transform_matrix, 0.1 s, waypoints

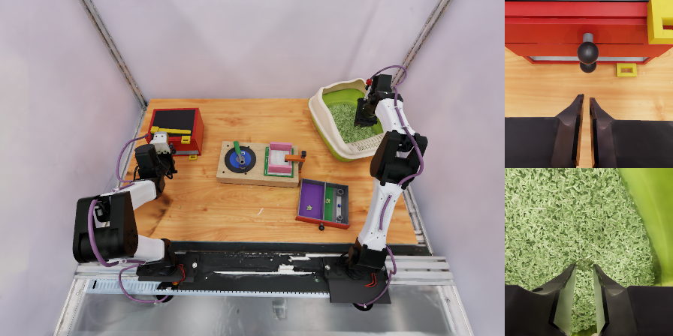R 558 -411 78, 54 -10 -84, -19 -98 0, 18. L 372 349 71, 86 4 -50, 4 -100 0, 7. Camera -115 11 854, 50 2 -86, 2 -100 -2
right matrix: 0.822 -0.186 0.538 0.558 -0.155 -0.982 -0.103 -0.411 0.548 0.001 -0.836 0.078; gripper: 0.018
left matrix: 0.505 0.042 0.862 0.372 0.021 -0.999 0.036 0.349 0.863 0.000 -0.505 0.071; gripper: 0.007

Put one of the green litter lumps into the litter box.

right matrix: 0.813 -0.187 0.552 0.561 -0.154 -0.982 -0.106 -0.411 0.562 0.001 -0.827 0.086; gripper: 0.000
left matrix: 0.503 0.036 0.864 0.371 0.021 -0.999 0.029 0.348 0.864 0.003 -0.503 0.071
